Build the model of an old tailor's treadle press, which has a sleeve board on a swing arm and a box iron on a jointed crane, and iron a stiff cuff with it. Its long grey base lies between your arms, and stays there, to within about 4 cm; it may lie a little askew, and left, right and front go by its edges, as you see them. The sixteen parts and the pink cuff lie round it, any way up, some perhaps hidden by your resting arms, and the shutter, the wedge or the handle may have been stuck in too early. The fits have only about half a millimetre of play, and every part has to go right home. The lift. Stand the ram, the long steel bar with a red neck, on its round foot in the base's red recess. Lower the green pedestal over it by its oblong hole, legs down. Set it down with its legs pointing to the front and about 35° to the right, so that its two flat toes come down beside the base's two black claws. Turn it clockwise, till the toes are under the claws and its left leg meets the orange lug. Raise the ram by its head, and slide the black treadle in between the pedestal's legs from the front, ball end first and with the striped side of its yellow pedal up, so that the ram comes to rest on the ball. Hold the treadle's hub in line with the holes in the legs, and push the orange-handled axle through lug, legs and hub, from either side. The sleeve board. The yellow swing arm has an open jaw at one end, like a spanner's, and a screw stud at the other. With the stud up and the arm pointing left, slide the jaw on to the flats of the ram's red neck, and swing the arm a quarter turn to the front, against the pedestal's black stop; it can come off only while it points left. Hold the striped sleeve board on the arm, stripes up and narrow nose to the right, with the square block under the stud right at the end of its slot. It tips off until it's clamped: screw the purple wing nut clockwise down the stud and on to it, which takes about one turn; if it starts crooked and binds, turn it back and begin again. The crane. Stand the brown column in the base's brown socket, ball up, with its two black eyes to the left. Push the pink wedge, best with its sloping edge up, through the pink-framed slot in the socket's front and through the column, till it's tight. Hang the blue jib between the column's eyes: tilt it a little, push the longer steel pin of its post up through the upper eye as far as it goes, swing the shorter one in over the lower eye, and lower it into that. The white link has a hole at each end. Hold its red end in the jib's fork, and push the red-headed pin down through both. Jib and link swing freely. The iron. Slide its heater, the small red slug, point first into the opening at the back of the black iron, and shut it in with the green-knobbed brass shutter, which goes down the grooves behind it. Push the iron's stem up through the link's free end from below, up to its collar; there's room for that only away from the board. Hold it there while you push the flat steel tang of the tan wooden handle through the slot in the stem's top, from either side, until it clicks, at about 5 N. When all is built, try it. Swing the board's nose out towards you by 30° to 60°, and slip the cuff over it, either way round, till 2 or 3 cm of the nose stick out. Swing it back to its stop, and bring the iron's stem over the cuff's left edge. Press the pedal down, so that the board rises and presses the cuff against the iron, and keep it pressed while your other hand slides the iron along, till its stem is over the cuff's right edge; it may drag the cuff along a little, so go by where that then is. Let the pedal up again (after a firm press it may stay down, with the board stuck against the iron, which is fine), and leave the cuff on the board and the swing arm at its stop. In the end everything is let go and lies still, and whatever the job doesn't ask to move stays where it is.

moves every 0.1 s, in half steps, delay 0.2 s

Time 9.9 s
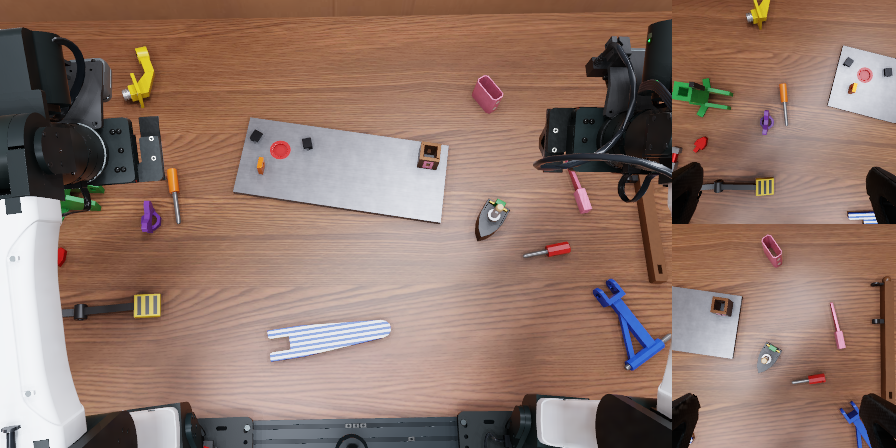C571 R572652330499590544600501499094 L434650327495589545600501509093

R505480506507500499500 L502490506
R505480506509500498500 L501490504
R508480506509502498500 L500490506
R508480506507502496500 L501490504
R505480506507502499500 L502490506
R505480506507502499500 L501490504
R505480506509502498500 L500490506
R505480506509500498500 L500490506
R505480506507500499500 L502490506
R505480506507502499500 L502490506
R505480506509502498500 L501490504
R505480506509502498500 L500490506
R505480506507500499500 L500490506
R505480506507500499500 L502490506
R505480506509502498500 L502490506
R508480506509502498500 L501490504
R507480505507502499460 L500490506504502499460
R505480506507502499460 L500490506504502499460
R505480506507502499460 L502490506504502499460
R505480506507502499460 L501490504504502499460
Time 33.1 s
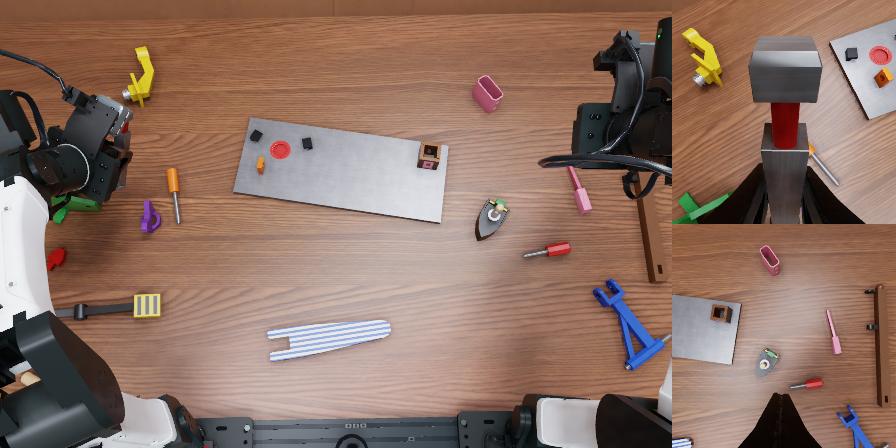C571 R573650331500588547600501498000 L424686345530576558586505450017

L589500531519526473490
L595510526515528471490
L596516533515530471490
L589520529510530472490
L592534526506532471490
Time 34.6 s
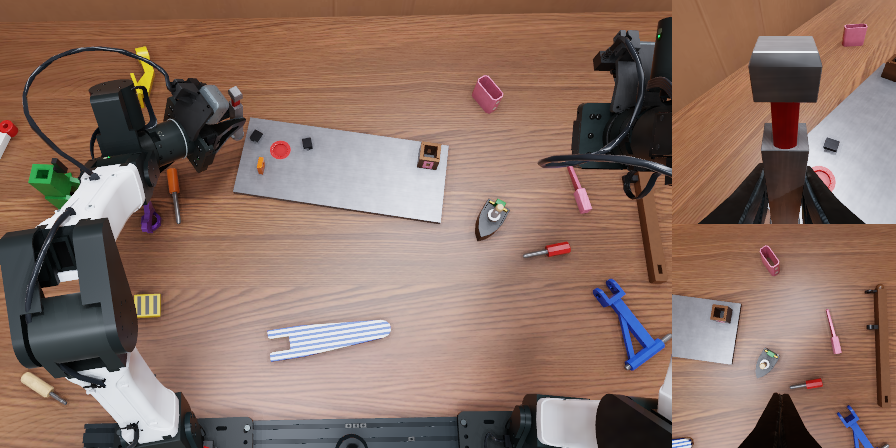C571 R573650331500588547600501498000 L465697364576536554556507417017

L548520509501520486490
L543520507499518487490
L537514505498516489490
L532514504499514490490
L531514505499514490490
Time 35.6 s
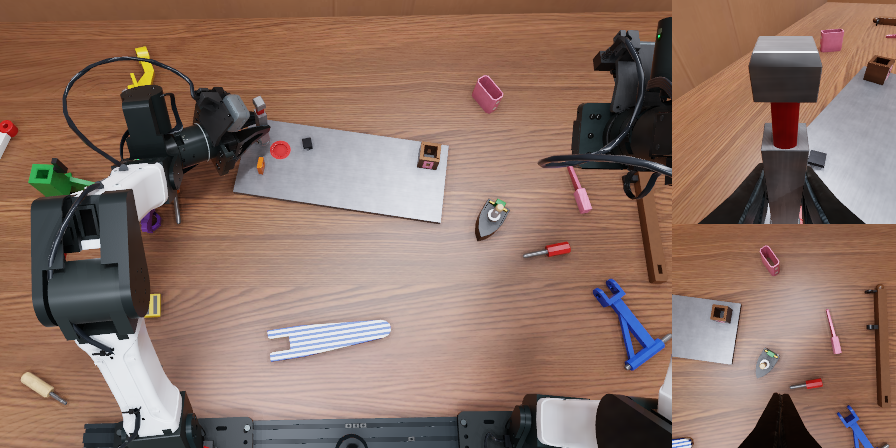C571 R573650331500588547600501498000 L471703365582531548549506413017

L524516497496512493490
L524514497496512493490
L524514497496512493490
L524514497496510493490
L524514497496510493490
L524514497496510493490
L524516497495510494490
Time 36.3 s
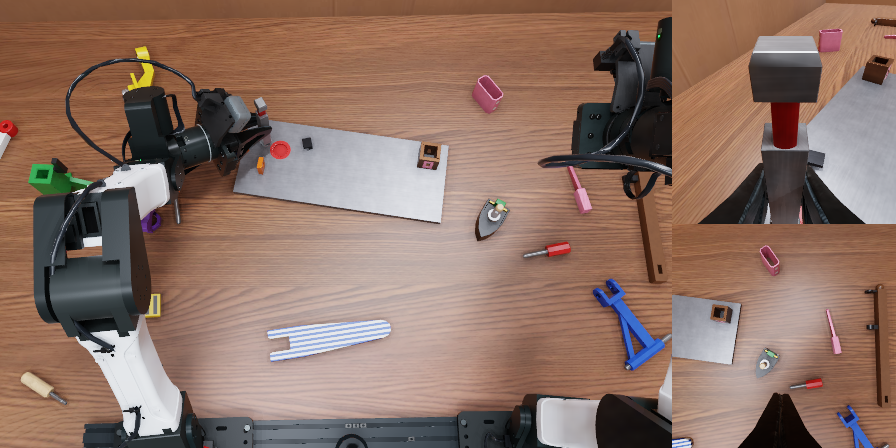C571 R573650331500588547600501498000 L472703365582530548549506413017

L524516497495512494490
L524516497495512494490
L524516497495510494490
L523514499498510494490
L523514499498510494490
L523514499498510494490
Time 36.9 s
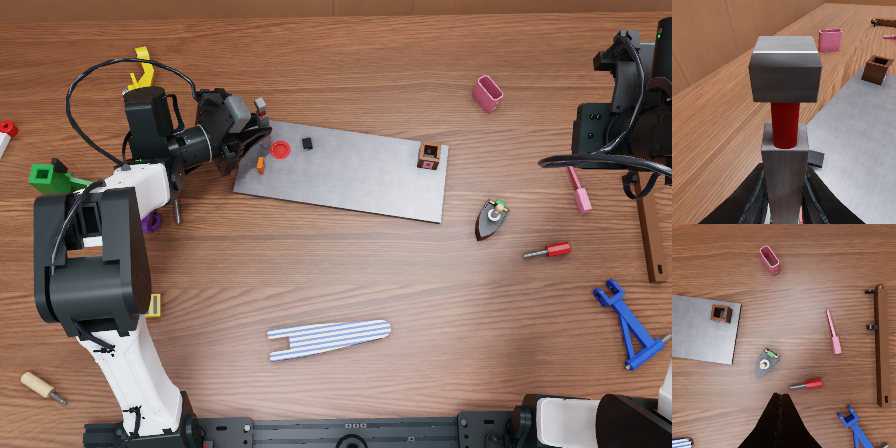C571 R573650331500588547600501498000 L472704365583530548549505413017

L523514499498510494490
L523514499498510494490
L520510498498510494490
L511500501499506496490
L504492505
L501492504
L501494504
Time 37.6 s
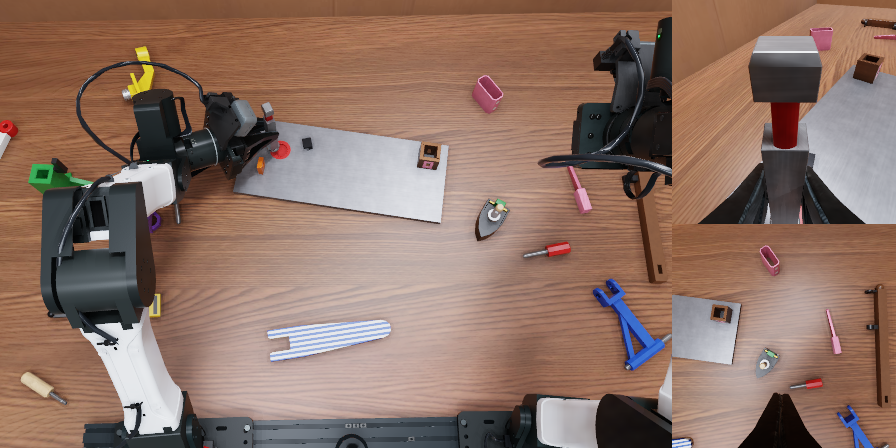C571 R573650331500588547600501498000 L474706364585529544545502411017

L501496504
L501496504
L501496504
L504500502
L508504501
L509506498499502498490
L512512495497504497490
L512516495496504495490
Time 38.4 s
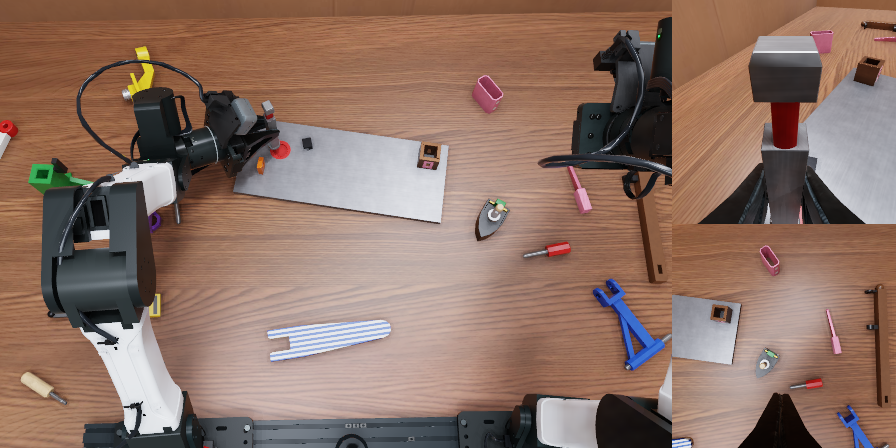C571 R573650331500588547600501498000 L475706365585529544545504411017

L510514496496504495490
L507510496
L503504497
hold
hold
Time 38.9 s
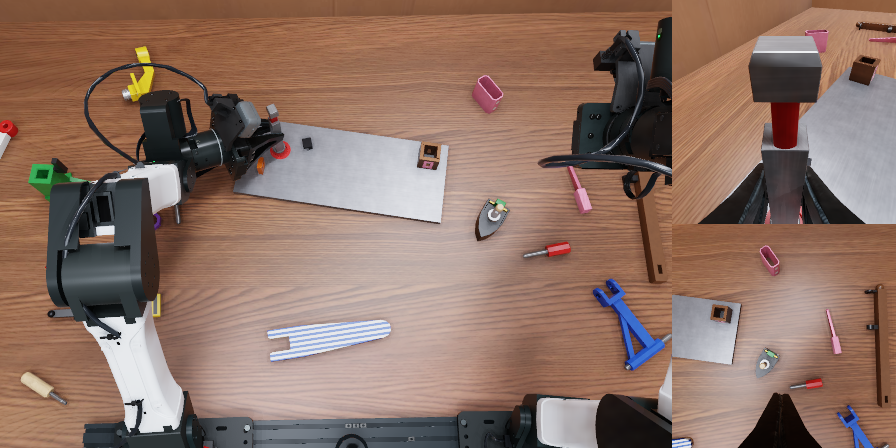C571 R573650331500588547600501498000 L476708364586528542543501410017

L503504500
L504506499
L503506497
L503506497
L502504499
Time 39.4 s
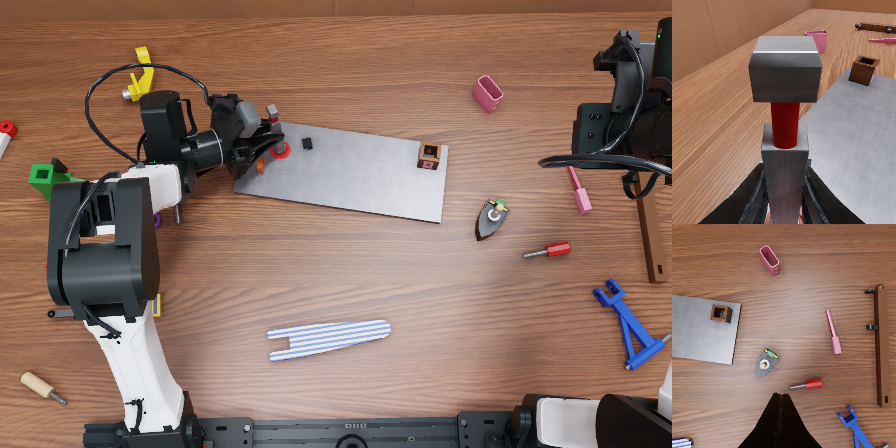C571 R573650331500588547600501498000 L477708364587527542543502410017

L500506497
L502504499
L502504499
L500504497
L502504499
L502504499
L502504499
L500504497
L502504499
L502504499
L502504499
hold
hold
hold
L500502497
L500504497
L500504497
L500504497
L500504497
L500504497
L500502497
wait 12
L500504497
L500506497
L502508499
L502510499
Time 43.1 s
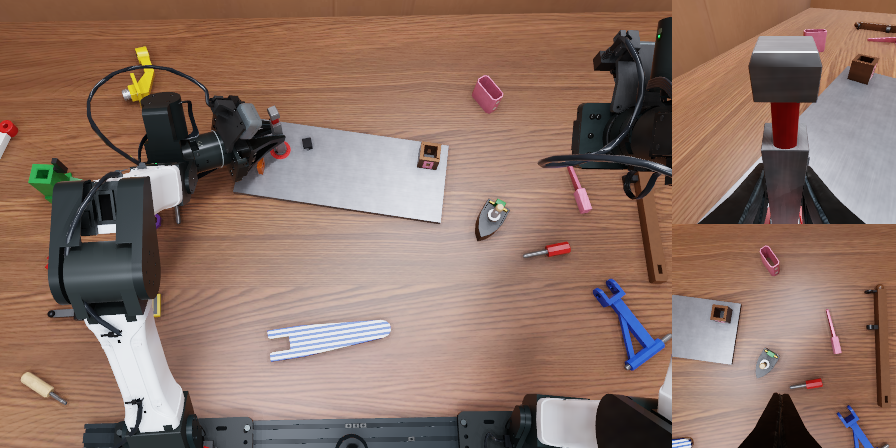C571 R573650331500588547600501498000 L477709364587527542543501410017

L500512500
L500514497
L500512500
L500512500
L500512500
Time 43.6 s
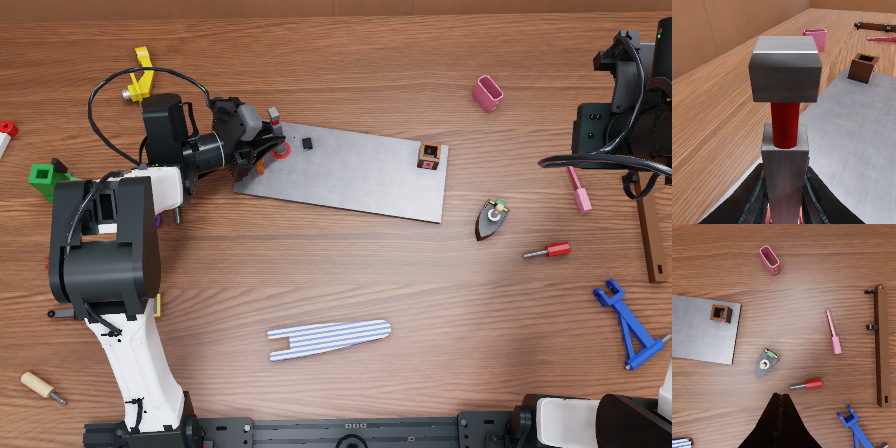C571 R573650331500588547600501498000 L477709364587527542543502410017

L500512500
L500512500
L500500500500500500490
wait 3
L500492503
L500486503497496500490
L501480504
L504474505
L504474505
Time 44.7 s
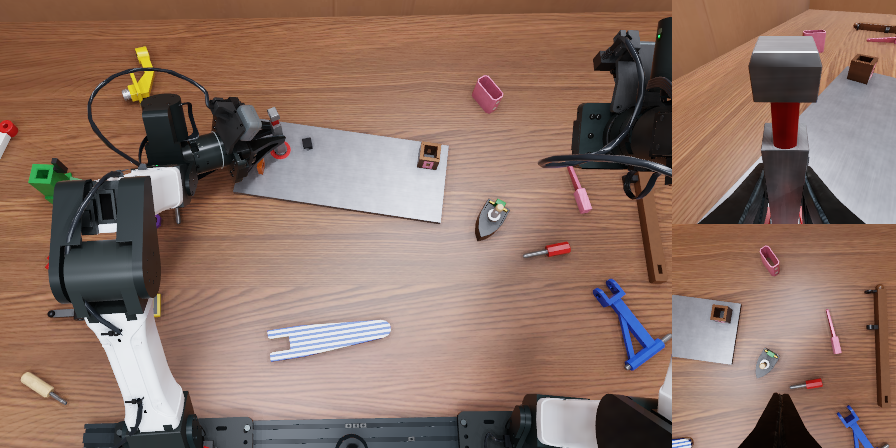C571 R573650331500588547600501498000 L477709364587526542543501410017

L503474503
L503474503
L503474503
L503474503
L503474503
L504474505
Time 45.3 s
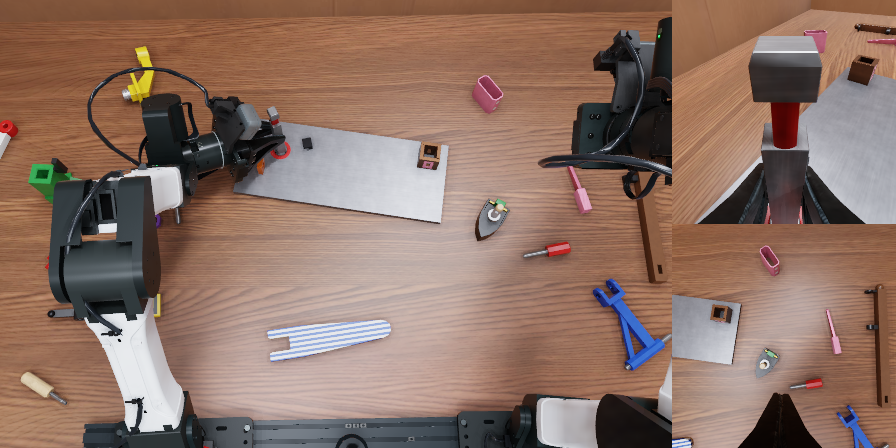C571 R573650331500588547600501498000 L477709364587527542544499410017

L503476503
L498480504
L492480507505500503490
L492480507505498503490
L492478509510498502490
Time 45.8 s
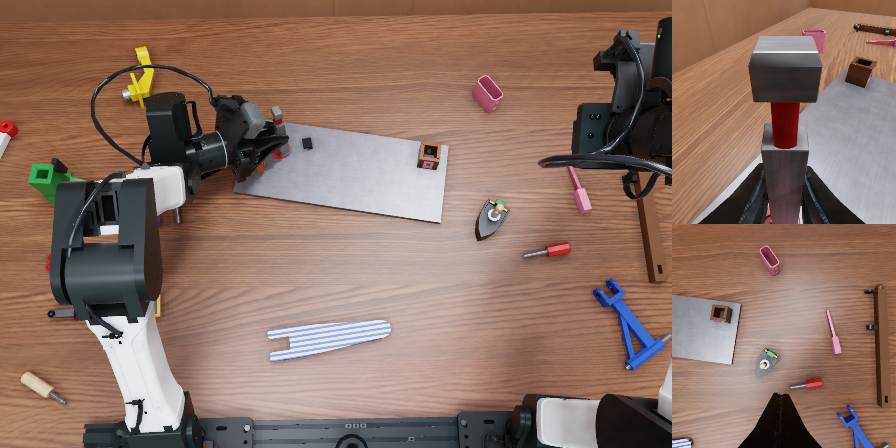C571 R573650331500588547600501498000 L478709363587528541543496410017

L492480512513498502490
L492480512510498502490
L491480511510498502490
L491480511510498502490
L491480511510498502490
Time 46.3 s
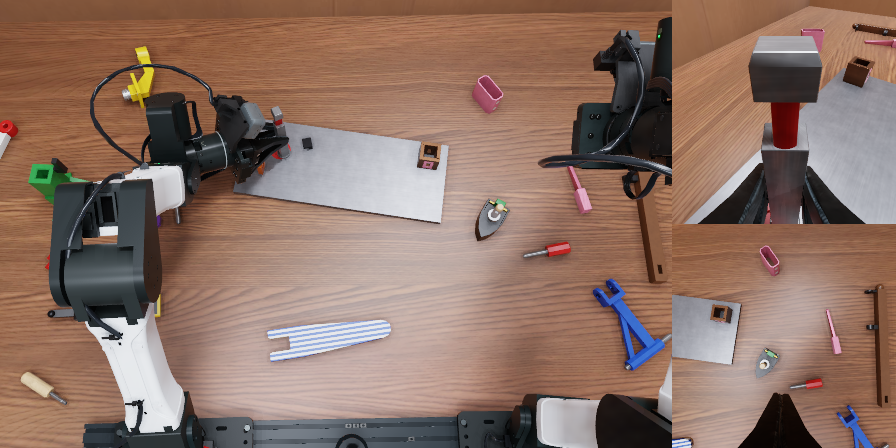C571 R573650331500588547600501498000 L478708363587529541544496410017

L491480511510498502490
L491480511510498502490
L491480511510498502490
L492484509510500502490
L494488508507500502490
L494492508
L494492508
L494492508
L491498508
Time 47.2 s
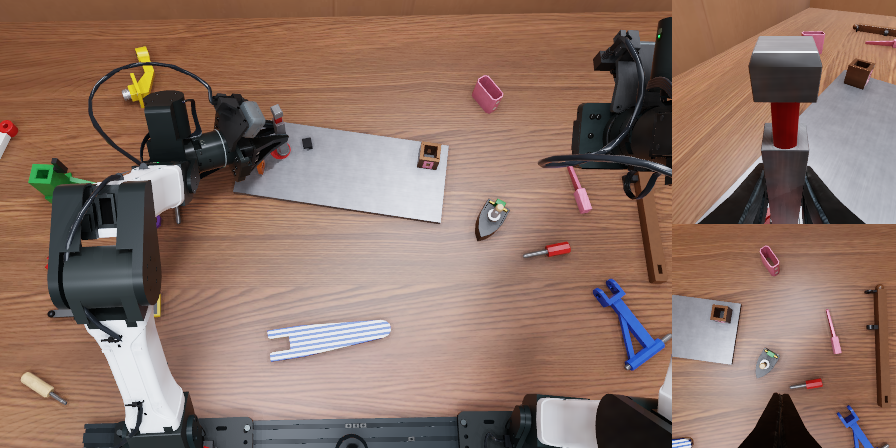C571 R573650331500588547600501498000 L478707363587528541543499410017

L488502508
L490510504
L490510504
L491510502
L494510502
L494510502
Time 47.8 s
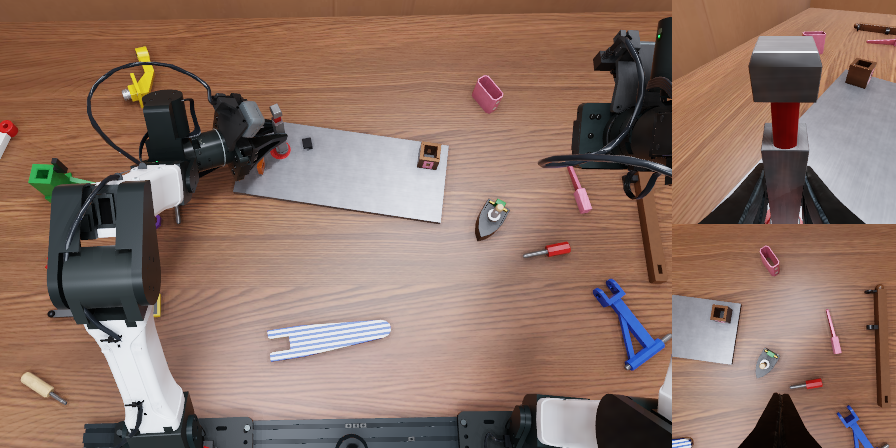C571 R573650331500588547600501498000 L478707364586528542543500410017

L494510502
L494510502
L494510502
L494510502
L496510501
L497510500
L500512500
L502512499
L502512499
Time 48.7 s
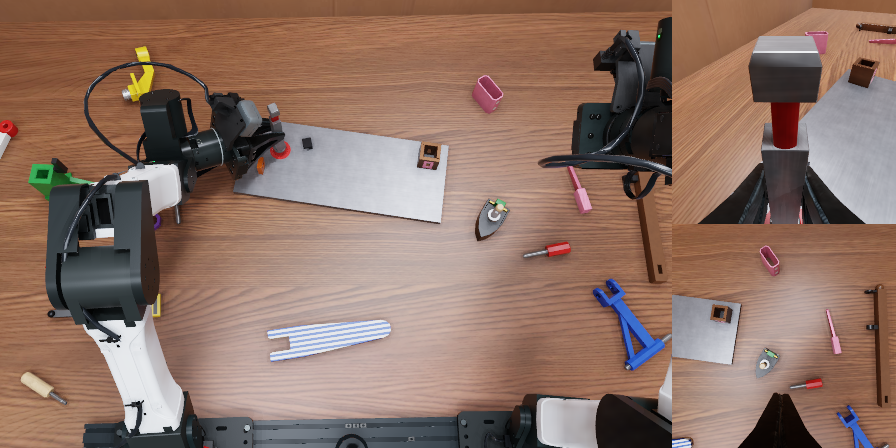C571 R573650331500588547600501498000 L477706364586528543544502410017

L500512497
L500512497
L502512499
L502512499
L502512499
L502512499
L500512497
L502512496
L502512496
L500512497
L502512496
L502512496
L500512497
L499512498499500498490
L497512500
L497520497
L499528496493500498490
L500530494493500498490
L502528493493500498490
L501524492493500498490
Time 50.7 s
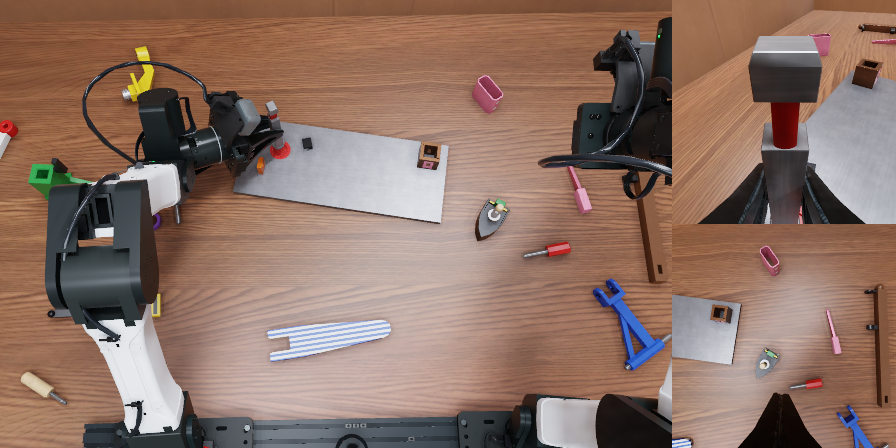C571 R573650331500588547600501498000 L476706365586527544544504410017

L501524492492500497490
L502524490490500498490
L501526489490502498490
L501526489490502498490
L502526490490500498490
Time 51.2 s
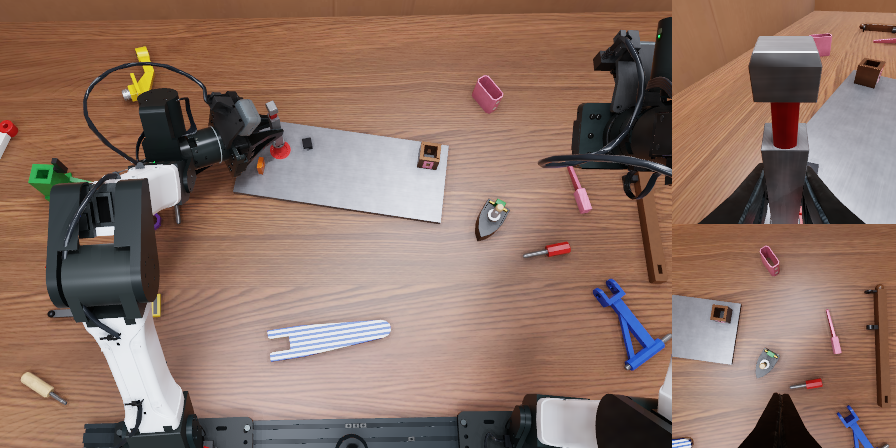C571 R573650331500588547600501498000 L476706365586526544544505410017

L502526490490500498490
L502526490490500498490
L502526490490500498490
L502526490490500498490
L502526490490500498490
L502526490490500498490
L502522490490500498490
L501516492493500498490
L502510493
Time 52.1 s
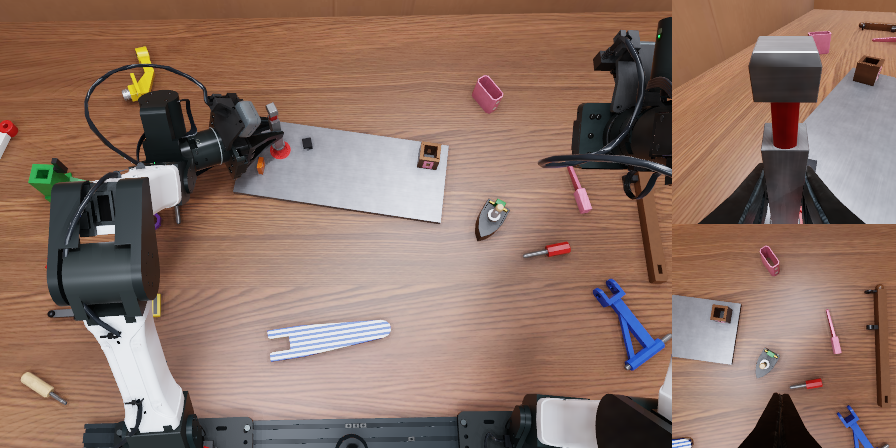C571 R573650331500588547600501498000 L476708365586527543544503410017

L502510493
L501510492
L502508493
L502508493
L501508492
L501508492
L502508493
L502508493
L501508492
L502510490
L502510490
L502510490494502500490
L502510490493502498490
L503510492
L503508492
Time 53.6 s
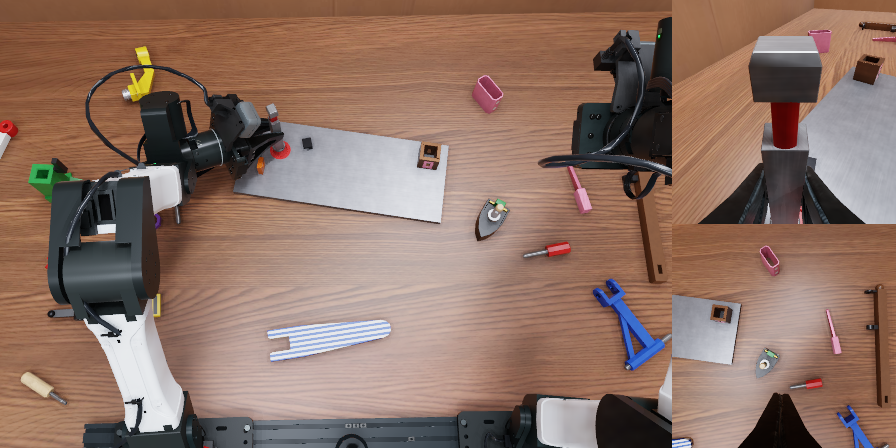C571 R573650331500588547600501498000 L476708365586527543544502410017

L502508493
L502506493
L502506493
L502506493
L502506493
L502508493
L502506493
L502506493
L500508494
L500508494
L500508494
L500508494
L500508494
L502506496
L502506496
L500504497
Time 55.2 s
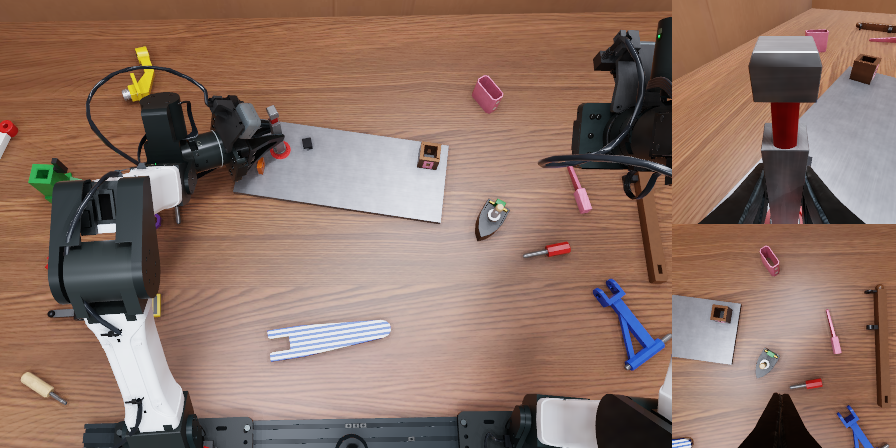C571 R573650331500588547600501498000 L477709364587527542543501410017

L500506497
L500504497
L500504497
L500506497
L500504497
L502504496
L502502496
L502502496
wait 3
L502506499
L500510500
L499514498
L499518498
L500518500
L500516500
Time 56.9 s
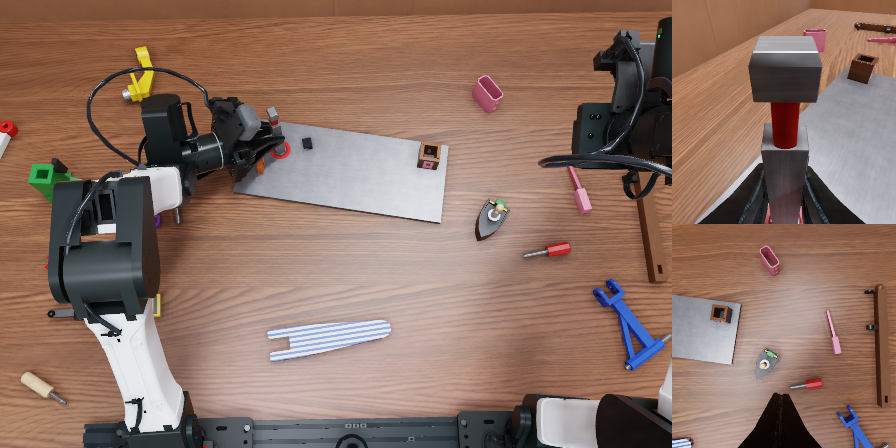C571 R573650331500588547600501498000 L477709364587527542543501410017

L500514500
L497514500
L497514500
L498514501
L500514500
L500514500
L500514500
L498514501
L498514501
L497514500
L497514500
L500514500
L500514500
L500514500
L497514500
L497514500
L500514500
L500514500
L499514498
L497514500
L497514500
L500514500
L500514500
L500508500498498501536
L499504498498500501536
L499504498498500501525
hold
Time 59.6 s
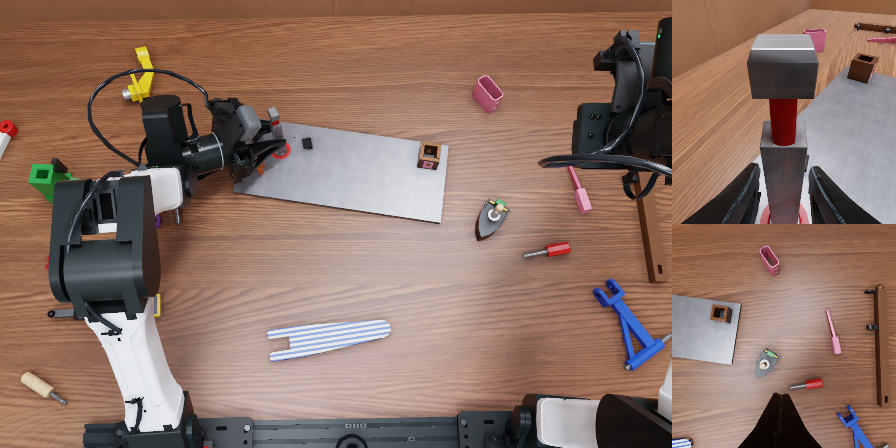C571 R573650331500588547600501498000 L477709364587526542543501410051

L489498496
L479496492
L465488488
L456480483507498502500
L451466484510496502500
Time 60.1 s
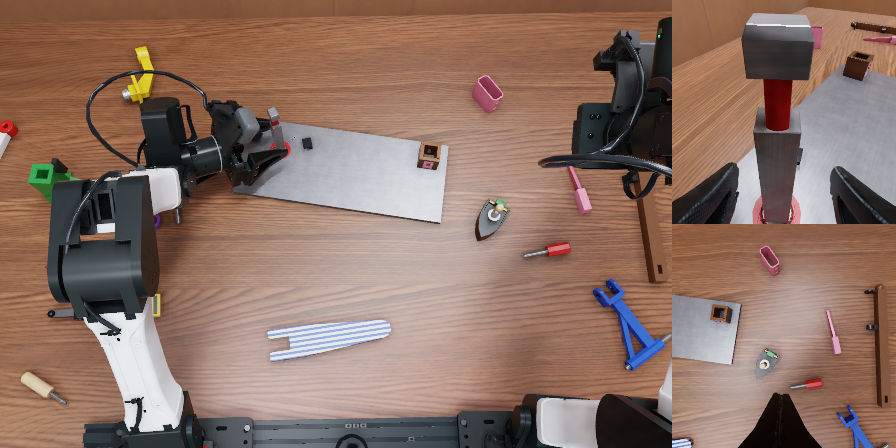C571 R573650331500588547600501498000 L475711362587528540543496410051

L451454484511494504500
L455446489510482502500
L458446492505470503500
L458454494496458501500
L453460501489450499500
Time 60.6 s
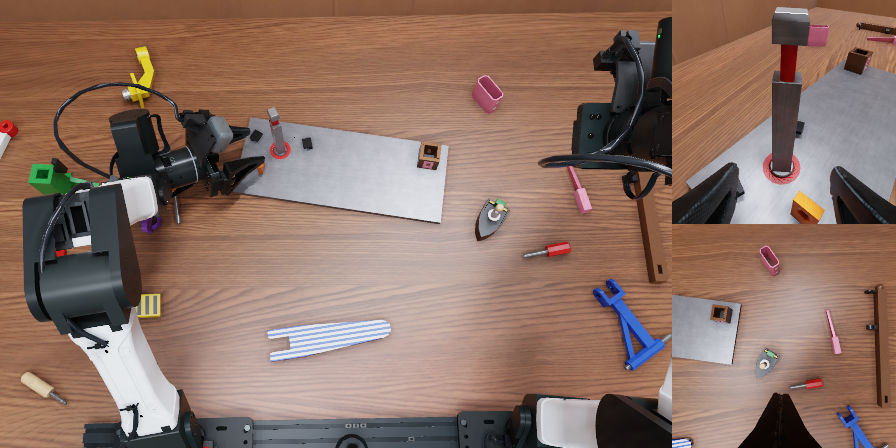C571 R573650331500588547600501498000 L465707357584527547549497413051

L449464505485446498500
L444468506482442497500
L443468508485440498500
L441466509486440499500
L438468509487440501500
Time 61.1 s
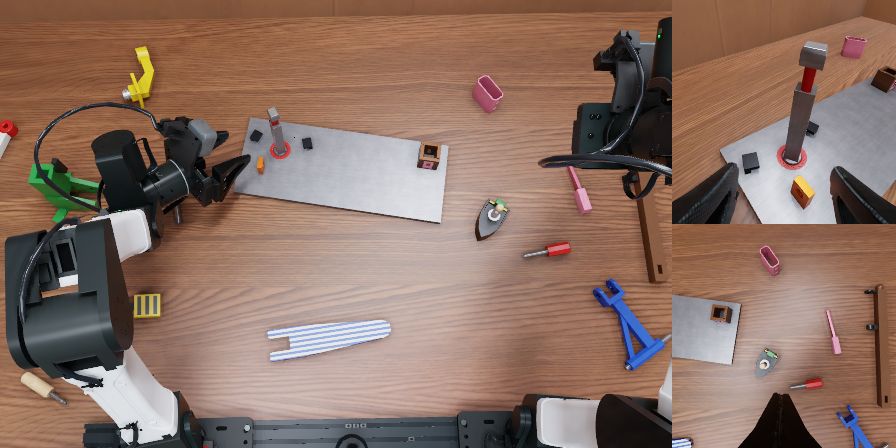C571 R573650331500588547600501498000 L460703355571530564569490428051

L436468508489440499500
L436470506489438499500
L436472503489438499500
L435474501489438499500
L436474500489438499500
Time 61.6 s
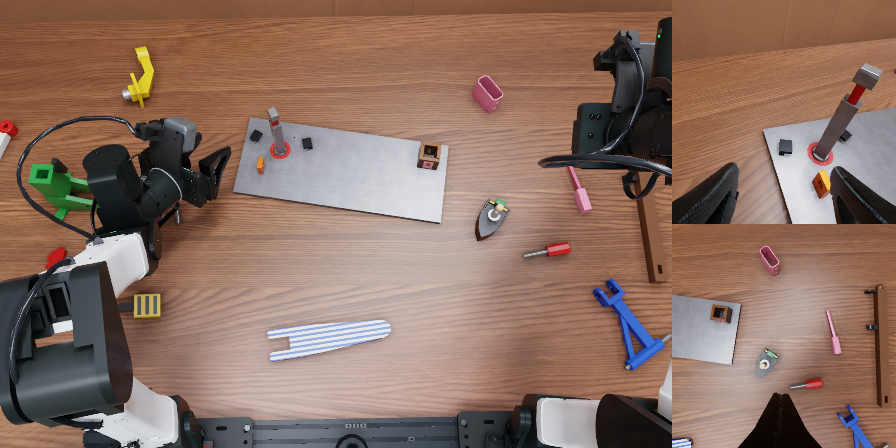C571 R573650331500588547600501498000 L451698354548536580588483455051

L441476499490440501500
L442474498490440501500
L441474496490440501500
L439472495491438502500
L438468496494438502500
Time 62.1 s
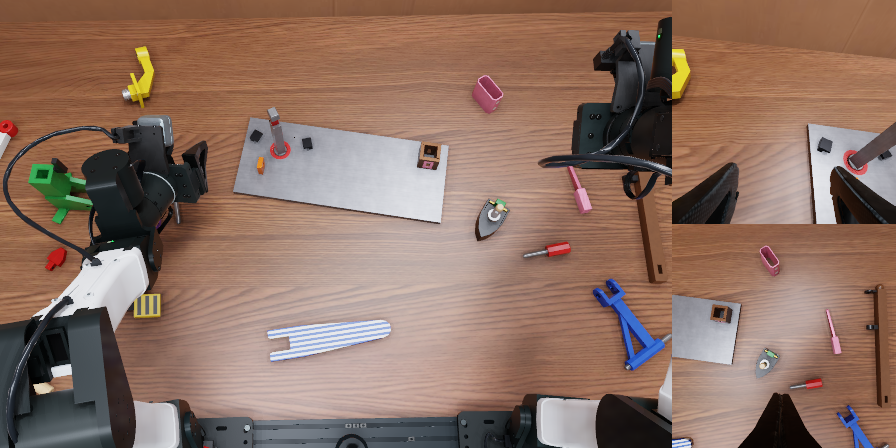C571 R573650331500588547600501498000 L442696352520545587597479488051

L436460497497438503500
L435454501498438504500
L435444504501438504500
L436440506502438506500
L435442504504438505500
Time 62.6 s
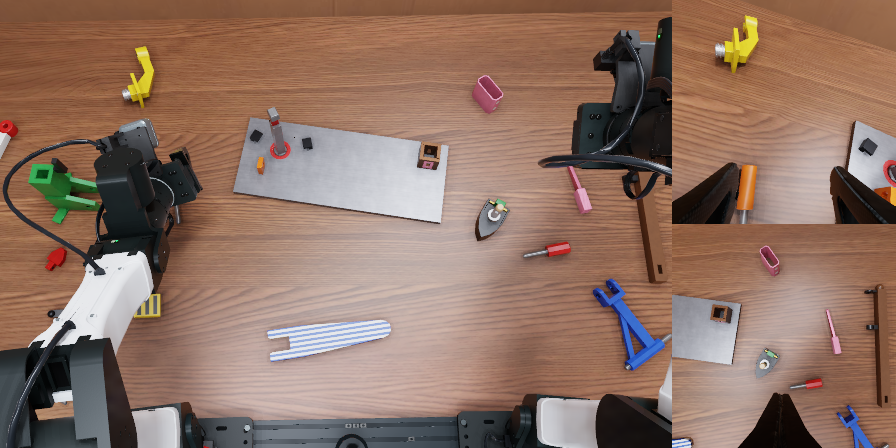C571 R573650331500588547600501498000 L433698349491558581594479526051

L435442501504438505500
L436444500502438506500
L439450497502438506500
L441456499502438506500
L441466496500438506500
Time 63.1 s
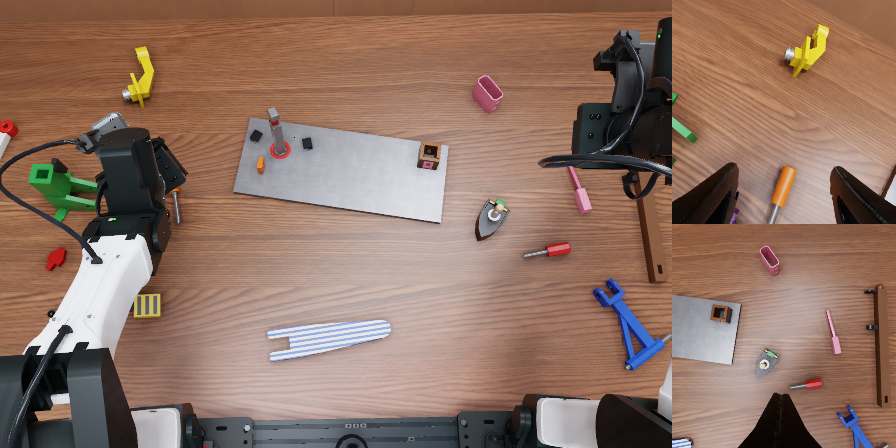C571 R573650331500588547600501498000 L423694347466564569581483556051

L441466496498440507500
L442464498501440507500
L442462498502440509500
L442464495502440509500
L441464496502440511500
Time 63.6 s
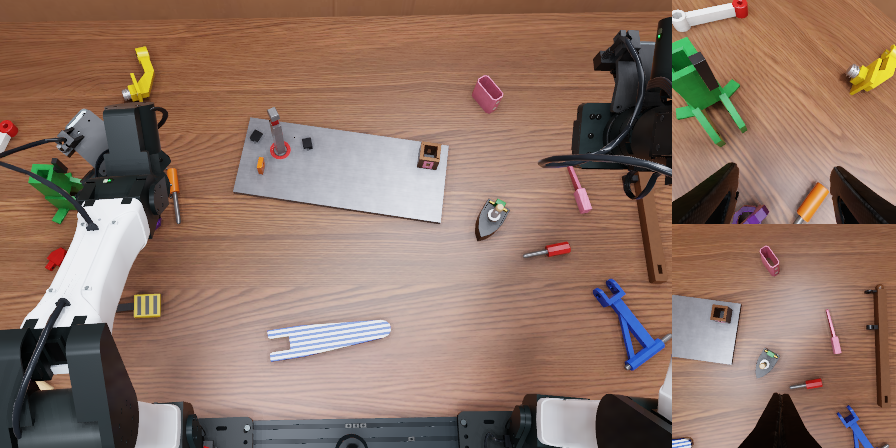C571 R573650331500588547600501498000 L416694344449571549561489579051

L439464497502440511500
L442466498505444512500
L450468501509456513500
L455468500509460513500
L459470499505464514500
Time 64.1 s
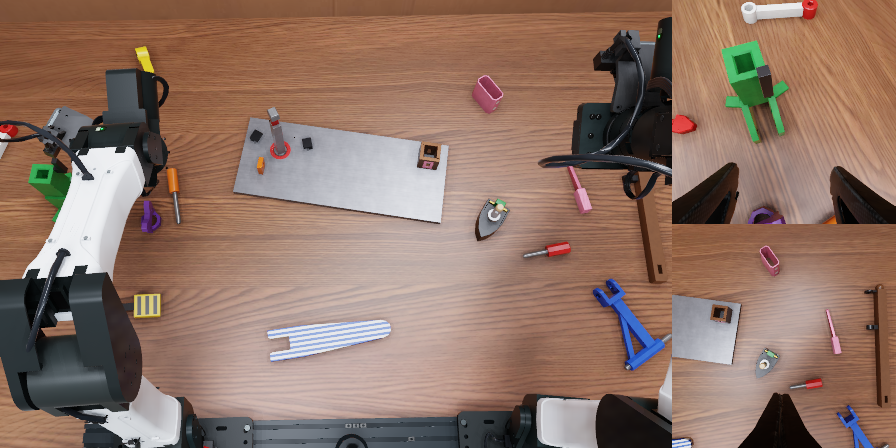C571 R573650331500588547600501498000 L409694342438575524534498594051

L457472500505466514500
L463474503506472513500
L464474502505476514500
L464474502505476514500
L467476502502478514500
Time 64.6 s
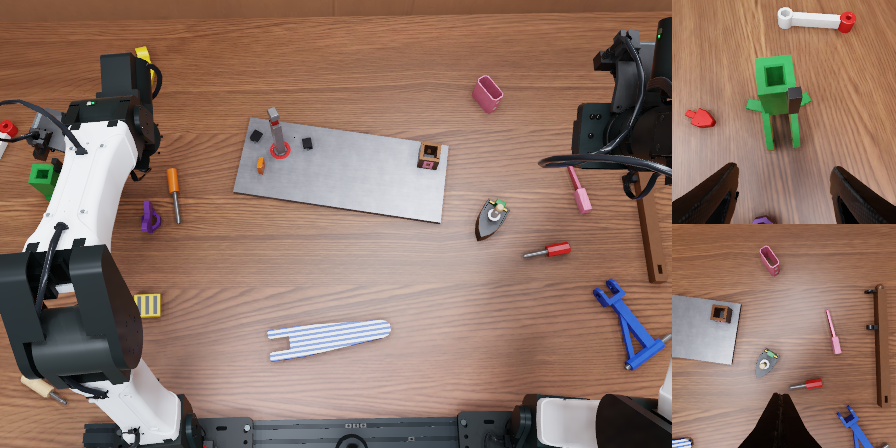C571 R573650331500588547600501498000 L405693341435575510515500599051

L467478502502482514500
L473476505505486514500
L476476505505490514500
L478474506505494514500
L480476504503496516500
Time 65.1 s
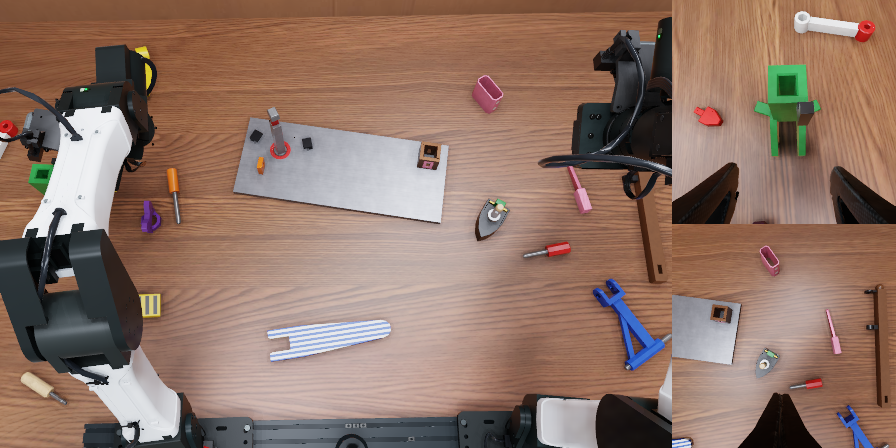C571 R573650331500588547600501498000 L403693340434575504507500600051

L479476503502496514500
L480478502500496516500
L480478502500496516500
L480476502500496516500
L480478502502496514500
L479478503502496514500
L480478502500496516500
L480478502500496516500
L480478502502496514500
L480478502502496514500
L480478502502496514500
L480478502502496514500
L480478502502496514500
L480478502500496516500
L483480502501496513500
L487484503501498510500
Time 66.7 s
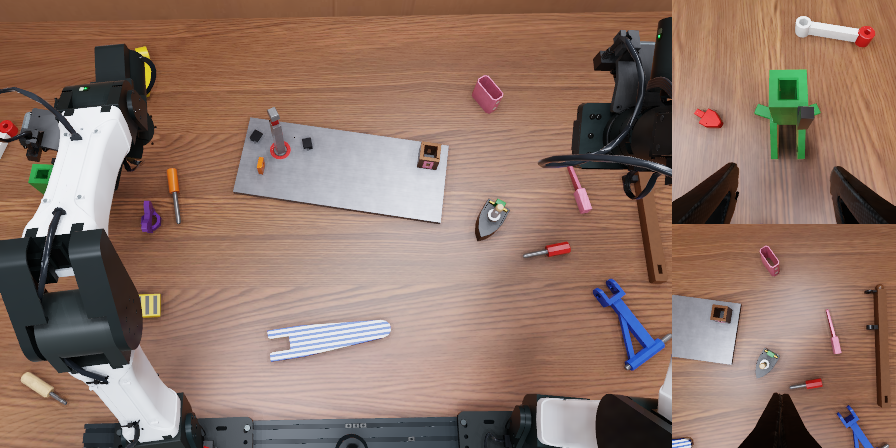C571 R573650331500588547600501498000 L402693340433574504506500600051

L490488504501498507500
L491490502500498506500
L491490502500498506500
L491490502500498506500
L491492502500498506500
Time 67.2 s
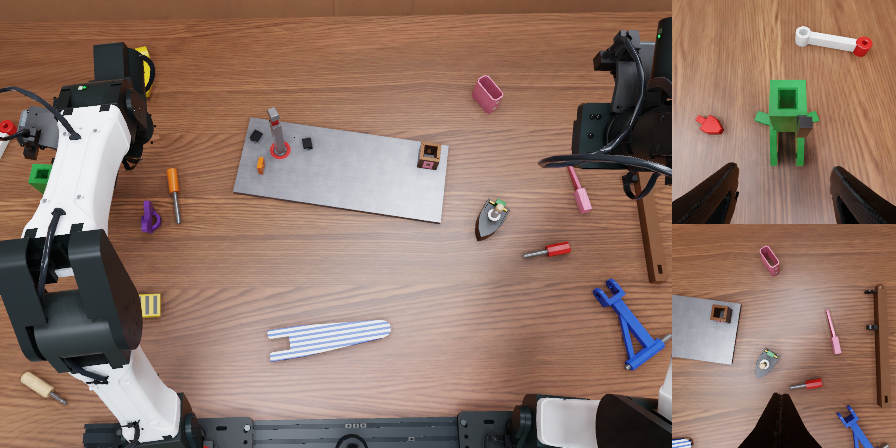C571 R573650331500588547600501498000 L401691341431573504505499600051

L491492502500498506500
L483504502
L473516502
L462526502
L458536494491502505500
L458544492488504505500
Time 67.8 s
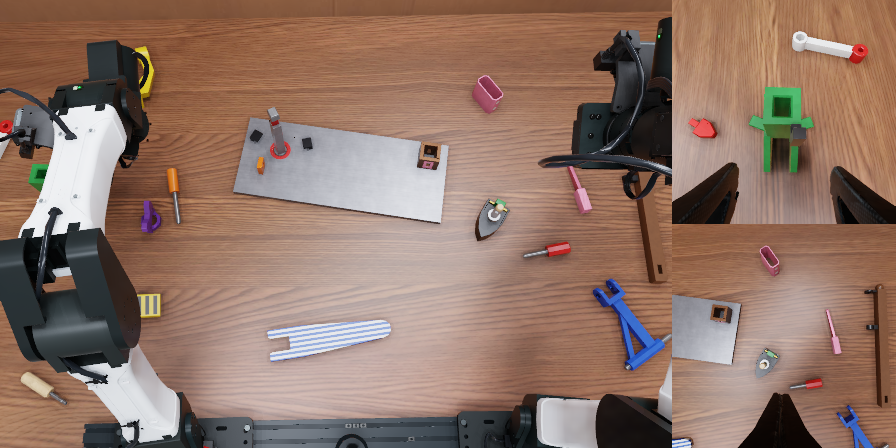C571 R573650331500588547600501498000 L398692342431572506503495600051

L461546492487504503500
L475536490487504503500
L478534490489504502500
L481532493490504501500
L479532492490504501500
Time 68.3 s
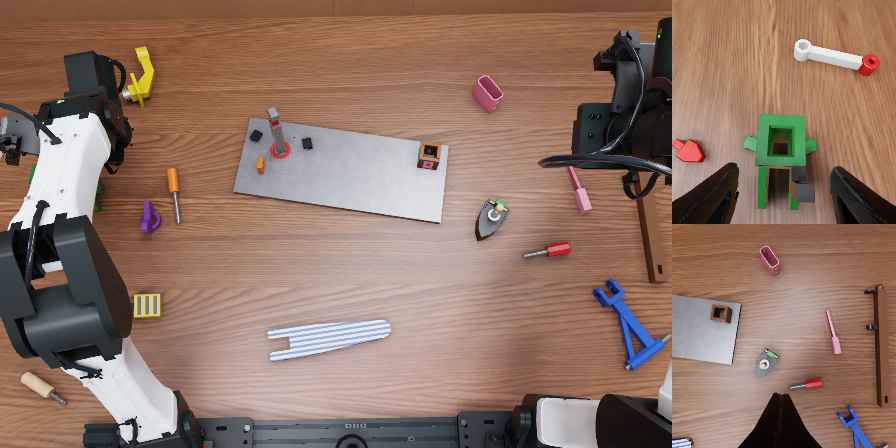C571 R573650331500588547600501498000 L391698342430571505503496600051

L482534492490504501500
L488530492490504501500
L488530492492504499500
L491526492492504499500
L491526492492504499500
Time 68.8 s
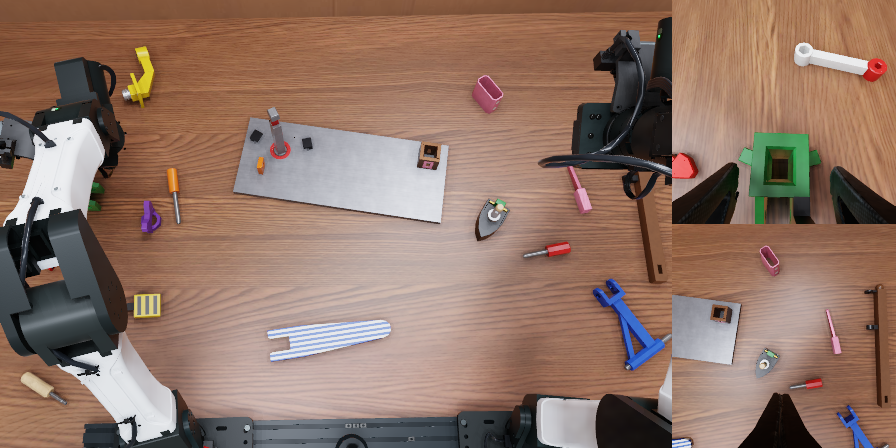C571 R573650331500588547600501498000 L387701342429570505503496600051

L491528492492504499500
L493528492492504499500
L495524491490504498500
L499520493490504498500
L500516494493502498500
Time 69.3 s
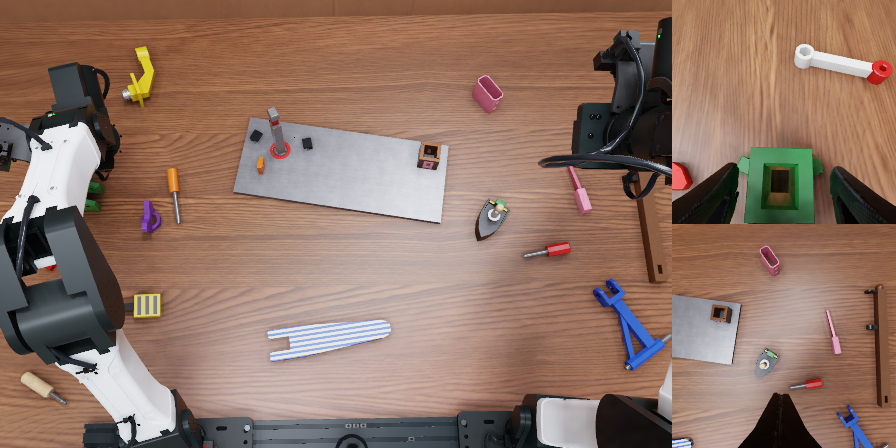C571 R573650331500588547600501498000 L385703342429570505504497600051

L500514494494502500500
L500512494494502500500
L500512494494502500500
L500512494494502500500
L500512494494502500500
L500512494494502500500
L500512494
L502510496
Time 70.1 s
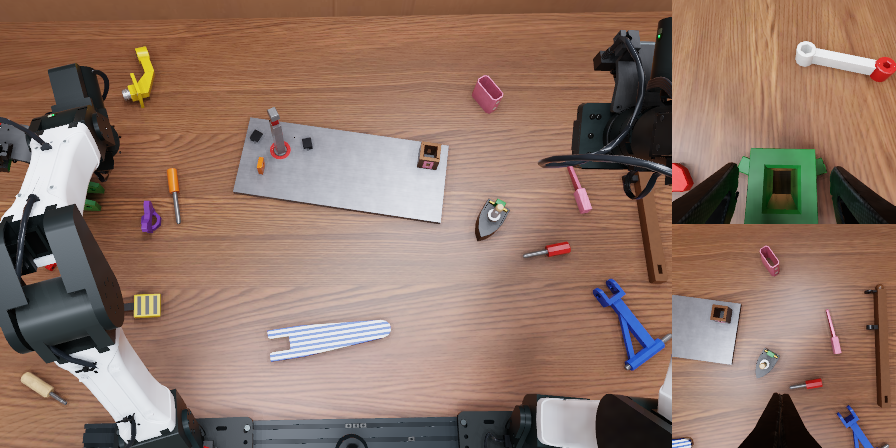C571 R573650331500588547600501498000 L385704342429571504504498600051

L500506497
hold
hold
L500500500500500500460
L500498500500500500460
